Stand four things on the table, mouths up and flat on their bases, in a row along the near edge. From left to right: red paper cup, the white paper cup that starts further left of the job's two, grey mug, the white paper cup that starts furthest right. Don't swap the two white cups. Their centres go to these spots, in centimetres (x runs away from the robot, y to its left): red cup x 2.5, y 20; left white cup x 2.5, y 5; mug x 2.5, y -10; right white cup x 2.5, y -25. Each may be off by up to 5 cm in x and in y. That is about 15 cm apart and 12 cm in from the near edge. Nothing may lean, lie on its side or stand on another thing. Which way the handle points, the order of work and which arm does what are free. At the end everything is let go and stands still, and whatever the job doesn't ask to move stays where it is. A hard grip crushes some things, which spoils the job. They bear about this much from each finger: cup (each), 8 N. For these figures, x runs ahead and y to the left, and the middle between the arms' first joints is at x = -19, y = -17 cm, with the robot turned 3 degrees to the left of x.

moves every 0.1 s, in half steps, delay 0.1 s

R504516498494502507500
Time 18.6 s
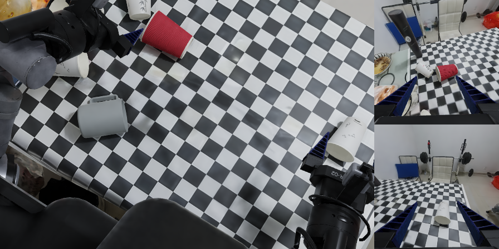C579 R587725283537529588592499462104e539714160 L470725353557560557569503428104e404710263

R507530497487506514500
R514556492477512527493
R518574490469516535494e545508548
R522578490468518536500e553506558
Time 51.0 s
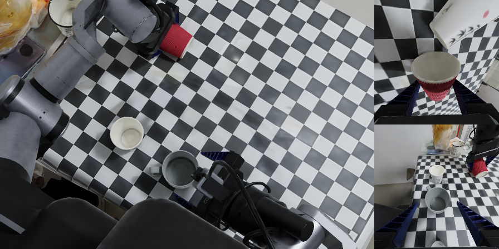C579 R502741268433559545556500583103e591683188 L491766355523595522551469580076e429700293

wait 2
L498486494500502500500
L494470492503506501500
L480454480515524495500
L471448469526540491500
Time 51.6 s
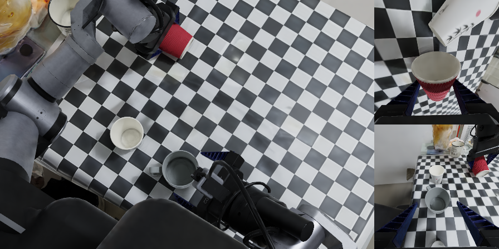C579 R502741268433559545556500583103e591683188 L490762354525594523555467577076e426700292

L464460463530540494500
L470468465528536494500
L482484477514522496500
L491496493504506498500
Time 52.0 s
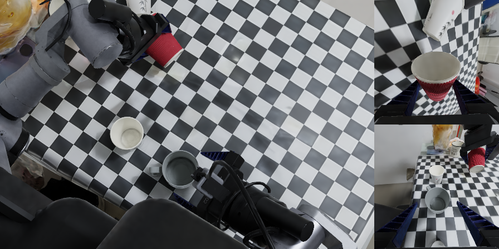C579 R502741268433559545556500583103e591683188 L485754347536588531570452553076e411702284

hold
hold
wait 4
L484492489511512500500
L471484478523526499500
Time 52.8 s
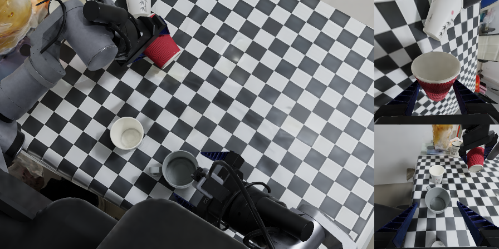C579 R502741268433559545556500583103e591683188 L484754347538587533571450550076e406701282

L448482455540542498500
L433478440556554498500
L417488429562554502500
L413492431564550503500
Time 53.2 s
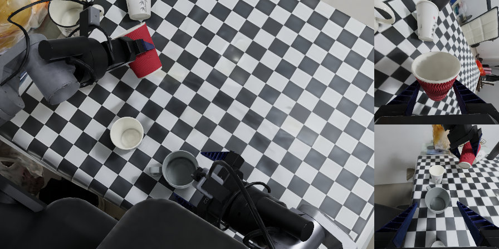C579 R502741268433559545556500583103e591683188 L473749339552572545580440504076e388696266

L409502431566544506500
L417510440562534508500e440402432
L442514456538520507500e468432470
L437520455542518510500
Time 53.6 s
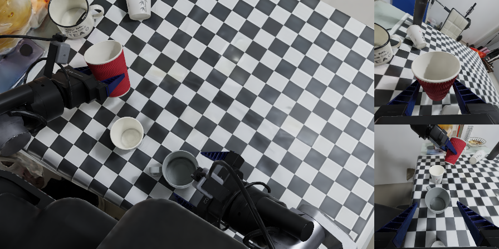C579 R502741268433559545556500583103e591683188 L458747327566550556575453454075e372679247

L428516450564526512500
L420540441558520514500
L431540451553514512500
L448542466541508509500
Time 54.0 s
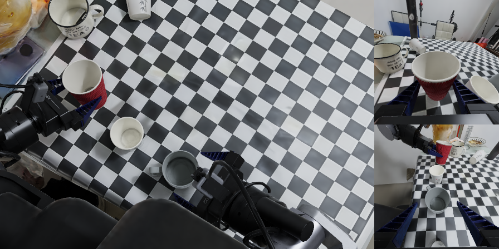C579 R502741268433559545556500583103e591683188 L445750318572529563568484429075e370674243

L460546478529504507500
L478536490515502504500
L489530496
L498514501
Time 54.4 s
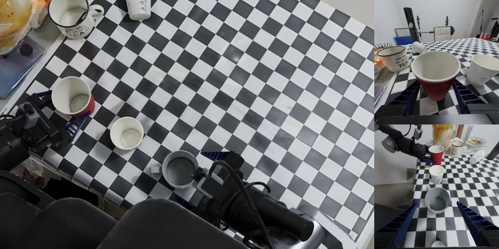C579 R502741268433559545556500583103e591683188 L439757313573521565566500425075e373682240

L500506500
hold
hold
L499502498500500500529
